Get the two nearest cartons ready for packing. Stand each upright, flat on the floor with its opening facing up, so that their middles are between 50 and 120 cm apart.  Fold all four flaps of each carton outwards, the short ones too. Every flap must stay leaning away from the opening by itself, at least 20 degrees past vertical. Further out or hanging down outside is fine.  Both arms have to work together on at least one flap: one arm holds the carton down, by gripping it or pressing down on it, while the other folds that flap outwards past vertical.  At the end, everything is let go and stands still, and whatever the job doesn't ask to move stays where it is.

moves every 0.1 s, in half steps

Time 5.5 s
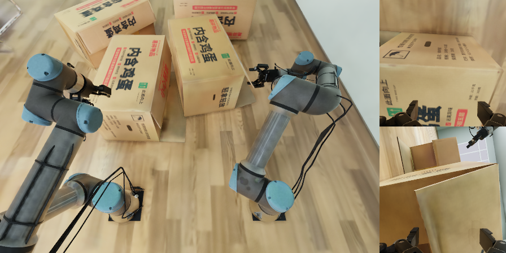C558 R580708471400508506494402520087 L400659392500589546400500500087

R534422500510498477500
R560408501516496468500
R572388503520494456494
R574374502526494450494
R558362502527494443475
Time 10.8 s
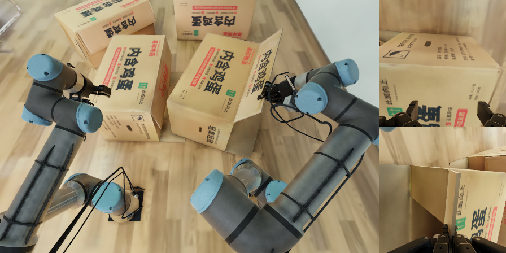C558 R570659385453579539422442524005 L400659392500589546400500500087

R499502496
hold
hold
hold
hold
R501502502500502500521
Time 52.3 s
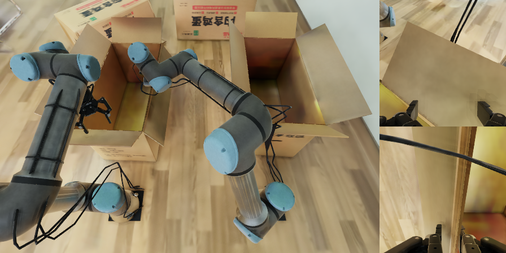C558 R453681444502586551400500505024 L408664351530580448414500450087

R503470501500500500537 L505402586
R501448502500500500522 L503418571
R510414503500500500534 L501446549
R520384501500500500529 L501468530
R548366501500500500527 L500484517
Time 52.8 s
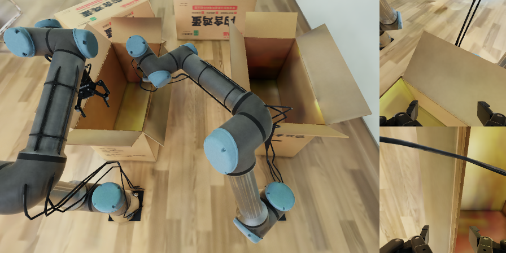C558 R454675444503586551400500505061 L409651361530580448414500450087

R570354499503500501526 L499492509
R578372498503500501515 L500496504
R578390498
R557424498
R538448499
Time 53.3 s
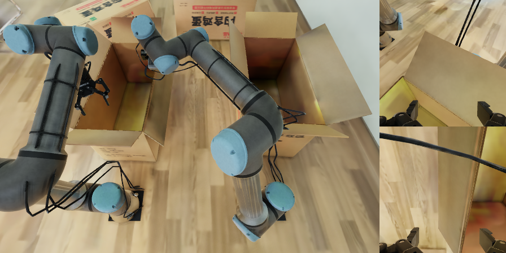C558 R464656444503586551400500505087 L409650362530580448413500450087

R523468500
R513480500
R507486502
R504490500
R503492501
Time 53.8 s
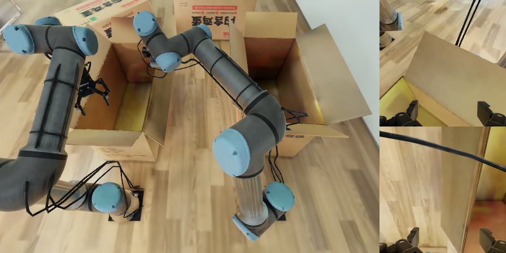C558 R466654444503586551400500505087 L409650362530580448413500450087

R502494499
hold
hold
hold
hold
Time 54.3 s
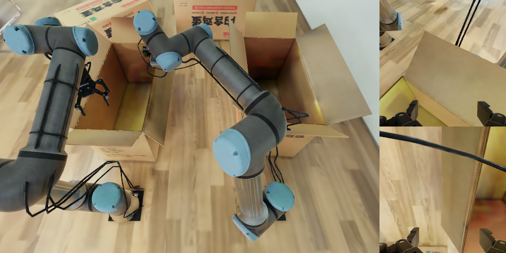C558 R466653444502586552400500505087 L409650362530580448413500450087

hold
hold
hold
hold
hold
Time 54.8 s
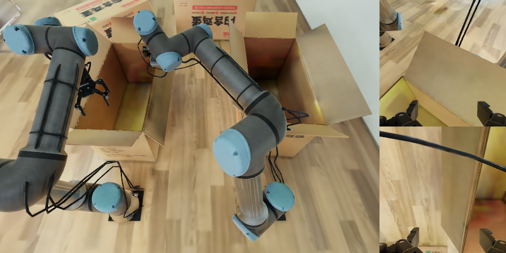C558 R466653444502586552400500505087 L409650362530580448413500450087

hold
hold
hold
hold
hold
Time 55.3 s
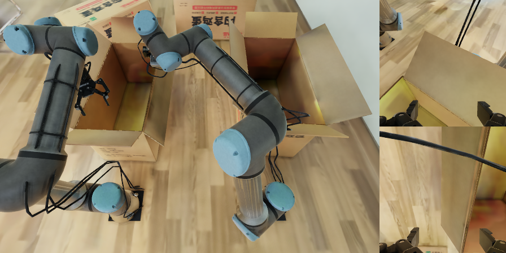C558 R466653444502586552400500505087 L409650362530580448413500450087

done
